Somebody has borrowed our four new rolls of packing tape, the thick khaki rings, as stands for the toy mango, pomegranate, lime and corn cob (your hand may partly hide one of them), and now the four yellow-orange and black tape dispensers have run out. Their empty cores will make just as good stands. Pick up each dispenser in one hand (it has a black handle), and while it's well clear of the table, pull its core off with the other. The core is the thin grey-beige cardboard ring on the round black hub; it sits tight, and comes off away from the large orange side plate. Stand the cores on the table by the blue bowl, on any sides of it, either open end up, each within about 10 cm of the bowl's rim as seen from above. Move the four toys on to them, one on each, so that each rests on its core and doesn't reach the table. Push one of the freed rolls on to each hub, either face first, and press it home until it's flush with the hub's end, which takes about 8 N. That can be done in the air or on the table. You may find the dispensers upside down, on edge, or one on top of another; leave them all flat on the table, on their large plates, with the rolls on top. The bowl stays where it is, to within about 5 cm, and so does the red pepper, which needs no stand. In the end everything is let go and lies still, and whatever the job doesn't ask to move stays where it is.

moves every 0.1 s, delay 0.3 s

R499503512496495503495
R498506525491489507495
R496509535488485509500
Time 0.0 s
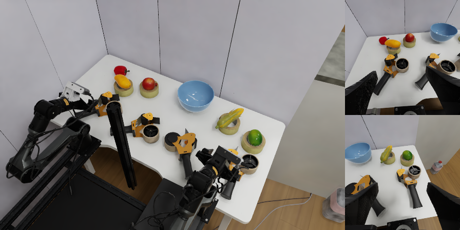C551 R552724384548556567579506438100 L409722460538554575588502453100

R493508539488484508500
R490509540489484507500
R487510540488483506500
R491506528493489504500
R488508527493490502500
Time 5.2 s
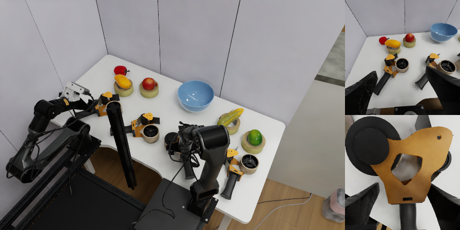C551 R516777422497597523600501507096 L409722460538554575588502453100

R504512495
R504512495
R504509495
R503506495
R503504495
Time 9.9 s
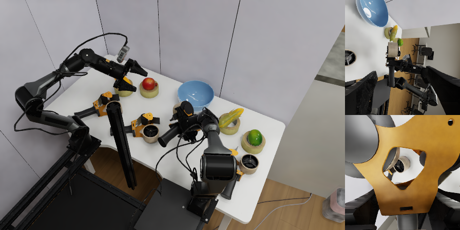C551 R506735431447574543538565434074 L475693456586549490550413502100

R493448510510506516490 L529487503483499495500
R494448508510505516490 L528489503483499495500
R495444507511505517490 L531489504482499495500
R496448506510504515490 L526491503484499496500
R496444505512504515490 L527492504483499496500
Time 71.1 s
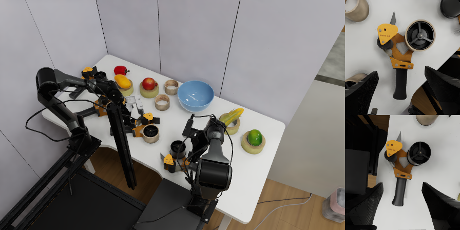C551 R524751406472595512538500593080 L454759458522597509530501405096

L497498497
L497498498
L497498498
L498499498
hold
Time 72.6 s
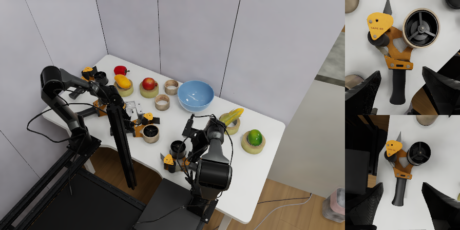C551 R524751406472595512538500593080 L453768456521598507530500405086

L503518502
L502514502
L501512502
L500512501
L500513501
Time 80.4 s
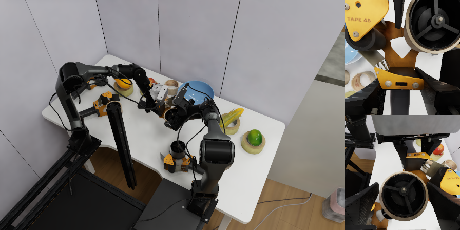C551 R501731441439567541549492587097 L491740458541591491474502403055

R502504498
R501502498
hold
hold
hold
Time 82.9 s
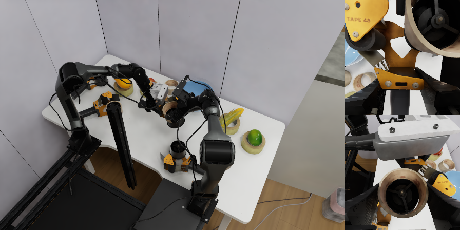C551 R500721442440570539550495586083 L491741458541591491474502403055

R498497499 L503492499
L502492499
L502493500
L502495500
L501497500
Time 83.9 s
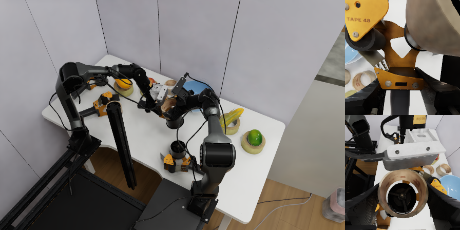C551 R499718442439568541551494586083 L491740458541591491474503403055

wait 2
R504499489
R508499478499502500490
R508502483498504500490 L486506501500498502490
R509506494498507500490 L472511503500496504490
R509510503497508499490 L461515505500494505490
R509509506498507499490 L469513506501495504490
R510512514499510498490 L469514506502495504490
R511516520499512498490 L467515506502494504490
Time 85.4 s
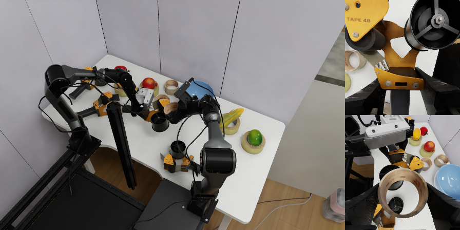C551 R503723442446569547565498576083 L470747457534594494484500401055

R509521522499511498490 L468516502501495505490
R509522523499512498490 L469518500501496505490
R509524525499514498490 L467521499501495505490
R509526528499516498490 L464524497501495506490
R510530531500518498490 L465529497501495506490
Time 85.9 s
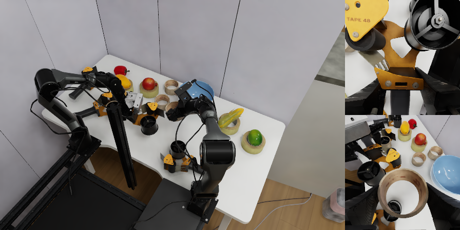C551 R505730450454571553576501565083 L457752456530595497491500400055

R511533533501519498490 L469532497501496505490
R510527527502515498490 L477527499501497504490
R509527527503516498490 L483527500501499503490
R508529529504518498490 L487529500501500502490
R506523523504515499490 L490524500
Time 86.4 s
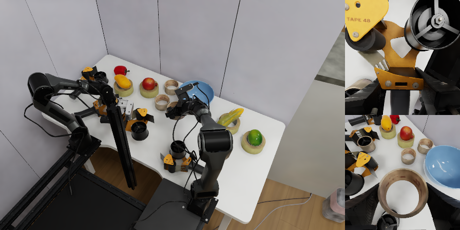C551 R507741461467572561589502546083 L444763454525597498498499400055

R506525523506516499490 L491526499500500503490
R504528526509517499490 L491528499500500503490
R502532527512518501490 L493527499500500503490
R500533526514518503490 L494524499
R497533522514514502490 L495519499
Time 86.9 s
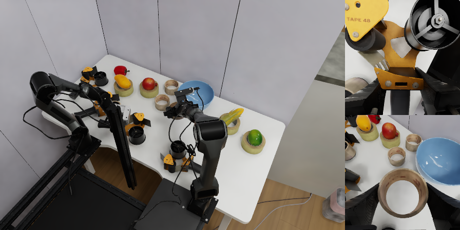C551 R508752470482569570597499525083 L441771454525597501499501400055

R496531517513510501490 L495517499
R497521511510506501490 L494513498499501503490
R498518508507503500490 L493511497499501503490
R498516506506501500490 L493510497498501503490
R497517505505500499490 L492510497498501503490
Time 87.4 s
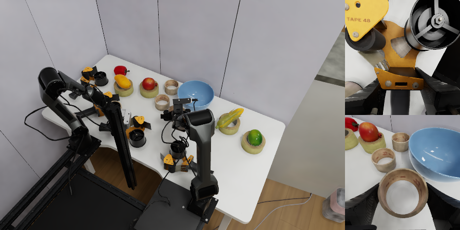C551 R508768477496559581600501504083 L442777454525597501500502400055

R497514504505499499490 L492510497498501504490
R497508503504499499490 L492509496499501504490
R498506502503499499490 L492509496499501504490
R498506502503498499490 L492508496499501504490
R498507502503498499490 L492508496498502504490
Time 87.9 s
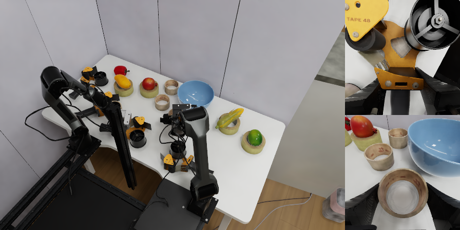C551 R508775478498556583600501501083 L442778454526597501500501400055

R498508502502498499490 L492508495498502504490
R498508502 L492508495498502504490
R499507502502498499490 L494506496499501503490
R499505502502498499490 L496504498
R499504501 L498502500
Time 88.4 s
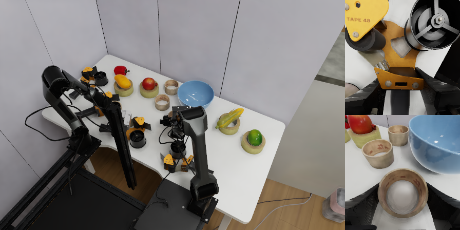C551 R507778478498556583600501501083 L441779454524597501500501400055

R499504501
R499504501
R499504501
R499504501
R499504500
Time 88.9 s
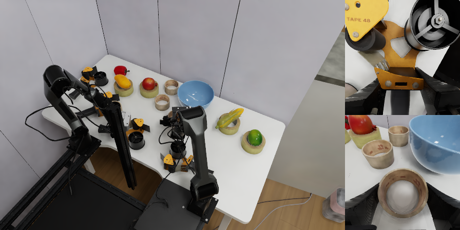C551 R507778479498554584600501502083 L440780454523597500500500400055

R500504500
R500503499
R500503499
R500503499
R500503499
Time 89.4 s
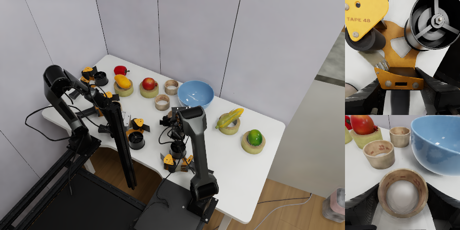C551 R507778479497553585600500503083 L440780454522597500500500400055

R500502499
R500502499
R500502499
R500502499
R500502499
R500502499
R499502499500500500515 L500500500500500500531
R499502499500500500515 L500500500500500500531
R500501499500500500510 L500500499500500500523
R501492503 L500500499499501500505
R501488504504501501500
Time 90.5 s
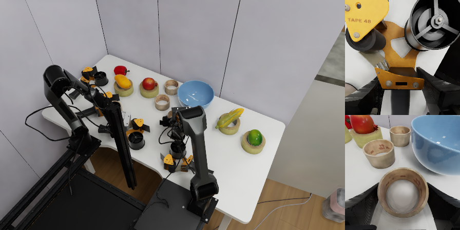C551 R507781478497556583600500504096 L440780454523597501500501400080

R501489504504501501500
R501490504503501500500
R501479503 L497485498
R501469502 L496470499
R501464500 L492459503499497501500
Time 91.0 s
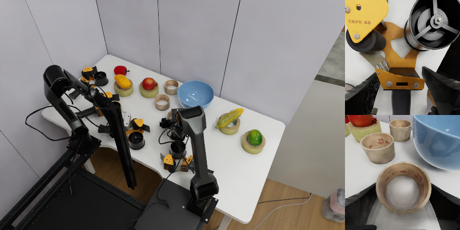C551 R507781478497556583600500504097 L440780454523597501498501400084

R501466497 L488456508499496502500
R500470496 L482462518499492502500
R498472496 L478469526499489501500
R497477497 L475481532500487501500
R496479499 L474490534501487500500
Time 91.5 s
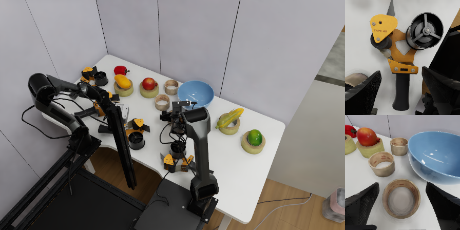C551 R508765479498552585600500502097 L438765457523597500503499400084

R496482500 L476495532500487499500
R495484500 L474497530500487499500
R495486500 L472498529499487498500
R495486500 L470499528499487498500
R495490500 L480500518499492499500
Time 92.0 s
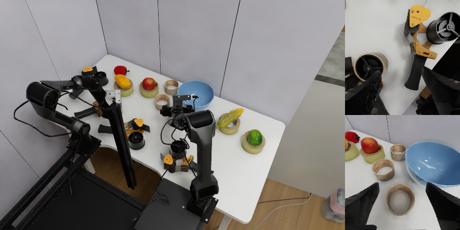C551 R508757479499554584600500502097 L427760471523597507525501403084

R495492500 L478500515500492499500
R494493500 L473500516500490498500
R494492500 L469500519500488498500
R494493500 L477500514500492498500
R494495500 L480500510500493498500
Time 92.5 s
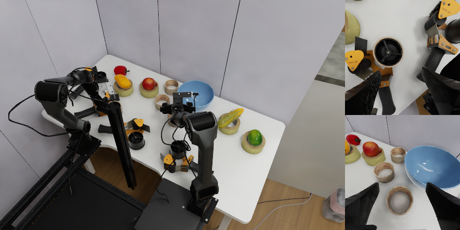C551 R508753479499554584600499502097 L416760481523597511541500409084

R494497500 L481500507500494498500
R494498500 L482500506500494499500
R494497501 L485500505500495499500
R494497501 L488500504500496499500
R495498500 L491500503
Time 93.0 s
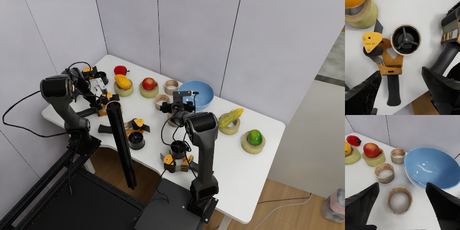C551 R508751479499554584600499501097 L406760486523596515552501414084

R497499500 L493500503500498498500
L493500502500498498500
R499499500 L494500502500497499500
L494500502
L496500502
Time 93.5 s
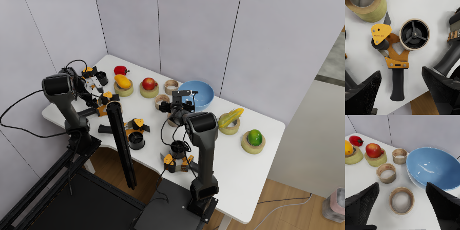C551 R507751479498554584600500503097 L401760488523596517556502417084

L498500501
hold
hold
hold
L502515500499500498500
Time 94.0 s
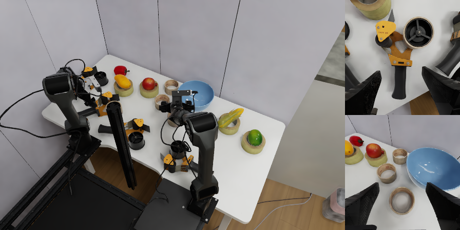C551 R507750479498554584600500503097 L400760488522596518558502418084

L504529502
L503526501
L502526502
L503524502
L504520500
L503518500
L503517500
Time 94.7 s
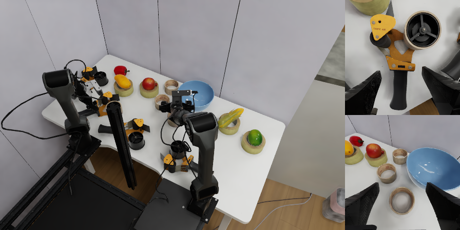C551 R507750479498554584600500503097 L400769489524595517558500419084

L503517500
L503513499
L503511499
L503511498
L503511498
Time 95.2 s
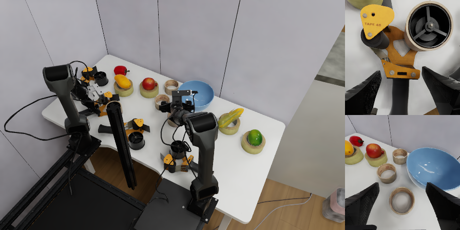C551 R507750479498554584600500503097 L401776490524595518558500419084

L502511498
L502511498
L502508497
L502505497
L502503496
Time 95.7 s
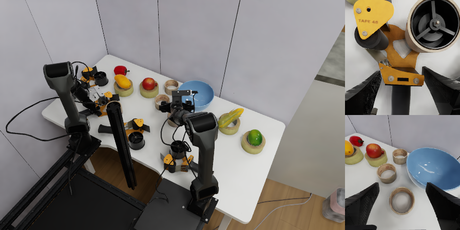C551 R507750479498554584600500503097 L402779491524595518558501419084

L502503496
L502503496
L501503496
L501502497
hold
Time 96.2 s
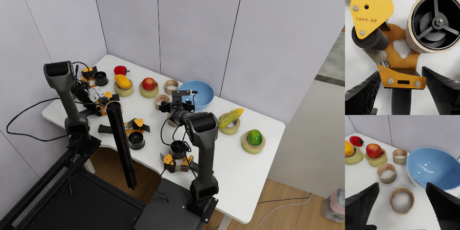C551 R507750479498554584600500503097 L402780491524595518558501419084

hold
hold
hold
L500500500500500500460
L500500500500500500460
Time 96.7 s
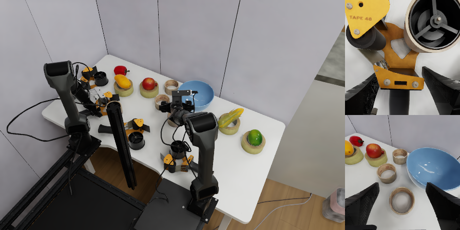C551 R507750479498554584600500503097 L402781490524596517558501418084

L500500500500500500460
L500500499500500499476
L500500499500500499476
L500500499500500499476
L501485500
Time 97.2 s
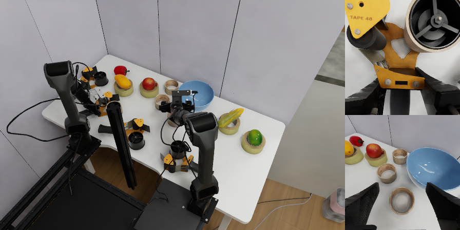C551 R507750479498554584600500503097 L402781490524596518558501418055

L501470501
L501469501
L503463506502503501490
L506459509504506501490
L505466509504505501490
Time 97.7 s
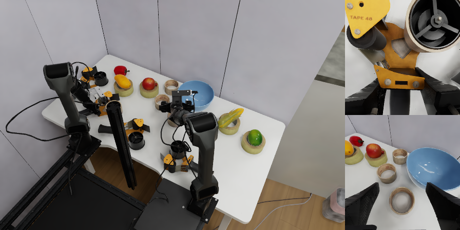C551 R507750479498554584600500503097 L403776489525596516557499418055

L509465510505509502490
L514462512506513502490
L519458514508518503490
L522458514510520503490
L524458511510521504490
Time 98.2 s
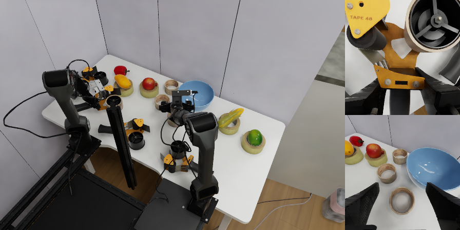C551 R507750479498554584600500503097 L406764490525596515548501412055

L525458509510521504490
L525456507511522504490
L525455505511521504490
R495481495504495498500 L526456507512521504490
R490462490508489495500 L527457509512522504490
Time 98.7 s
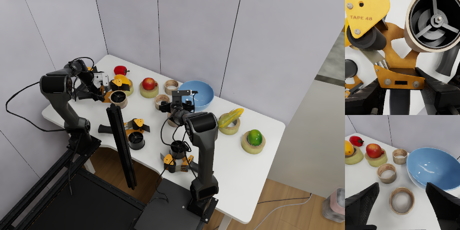C551 R507750479498554584600500503097 L416751493526595516518511402055

R488455485510486493500 L528463513512520503490
R488459482509486492500 L529467517512518503490
R490471484507488493500 L525473517510514502490
R487476488507489492500 L528477521510514502490
R484478491507489492500 L532479523510515501490
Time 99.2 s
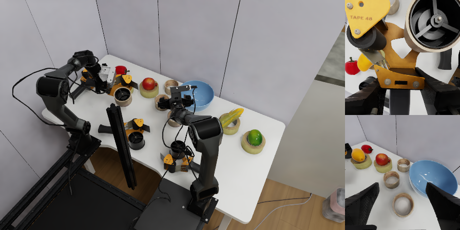C551 R504735476489545589599496514097 L427739495527595517487521403055

R485482493506490492500 L530481522510514501490
R480486499507490492500 L533481522511513500490
R475487505508489492500 L537480523512514499490
R474487509508490493500 L537479523512513499490
R470492514509490494500 L540479522512513498490
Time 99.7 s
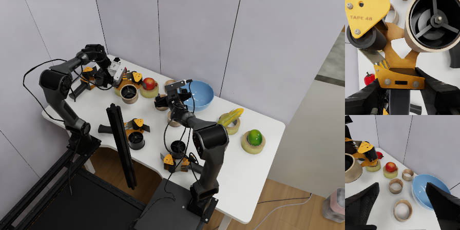C551 R498725473480537591595485527097 L439736500527595518466527410055

R467497517509491495500 L541479520512513498490
R466499518509491495500 L540479518512513498490
R477500513506494497500 L529481515511508497490
R481499510505495498500 L525481513510507497490
R482500508505495498500 L523481512509506497490
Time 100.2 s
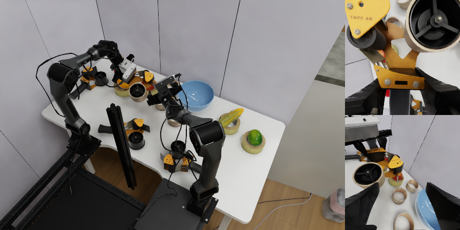C551 R485721478469529591588473539097 L454734505530594519448532421055

R481500508505495499500 L523481512509506497490
R483501507504496499500 L521481511509505496490
R486501506504497499500 L518481510509504496490
R489501506503497499500 L516480510508503496490
R490501505503497499500 L515480510508502496490
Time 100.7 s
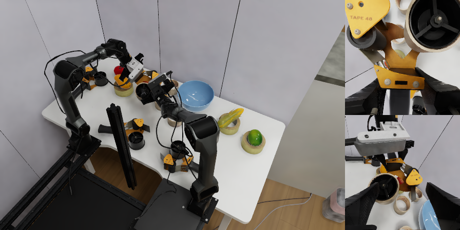C551 R477721481463525590584468543097 L462734506531593520440535428055

R491501505503497500500 L515480511508502496490
R491502504503498500500 L514481510508502496490
R491502504503498500500 L513481510508502496490
R493501504 L511481510507501496490
R496501503 L508480510507501495490
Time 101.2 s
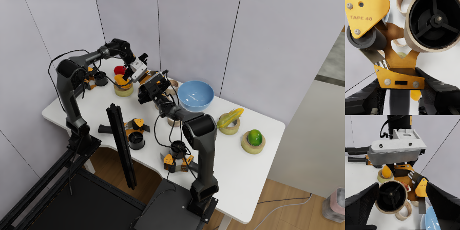C551 R474721482460523589582466545097 L466734507532593520437537432055

R498501502 L506480509507500495490
R498501502 L505480509506500495490
R498502502 L505481509506499495490
R498502502 L505481509506499495490
R499501501 L505483507505499496490
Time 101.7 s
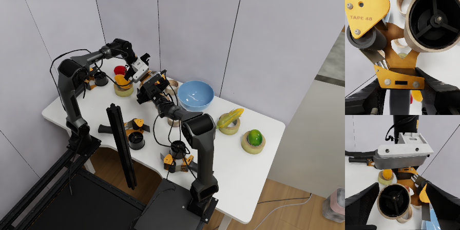C551 R473721482460522589582465546097 L468734507532592520435537433055

L503486505504499497490
L501490502502499498490
L500495501
hold
hold
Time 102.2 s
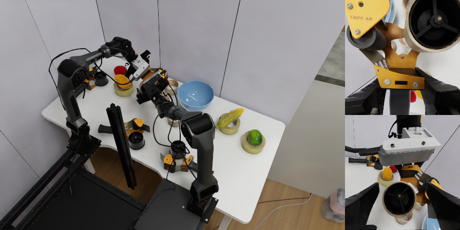C551 R472721483459521589582465546097 L469729509536590525437543435055

hold
R500510503
R500519506499499500500
R500518505
R502517506
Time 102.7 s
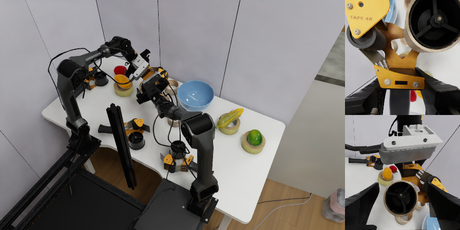C551 R472722483459521589582465546097 L469729509536590525437543435055

R505515507
R507514508
R506510506
R506507505
R505508505
